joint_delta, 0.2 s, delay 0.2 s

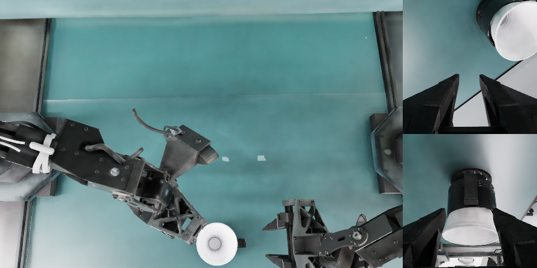R joints 36 2 32 -29 34 -124, -187 -102 112, -1 51 -86, -100 -2 0, 41. L joints -15 3 14 -8 59 -67, -138 78 169, -19 -20 -96, -55 -79 27, 17. Camera -158 15 811, 26 2 -97, -1 -100 -2

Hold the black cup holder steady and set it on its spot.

R505494504507503489502 L504499504500501500501
